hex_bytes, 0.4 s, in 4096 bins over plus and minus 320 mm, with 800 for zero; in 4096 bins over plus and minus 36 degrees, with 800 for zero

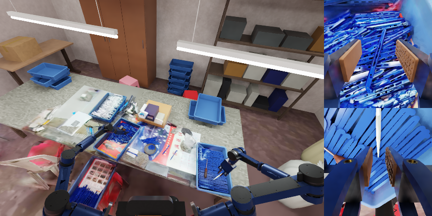R 518 1171 428, -12 99 -7, 50 0 -87, 17. L -335 1216 860, 42 76 50, 77 0 -64, 46. Camera 1298, 2 71 71, 100 -3 0

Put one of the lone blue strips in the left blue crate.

800800800800800800C758397FC7B780980E8083B2
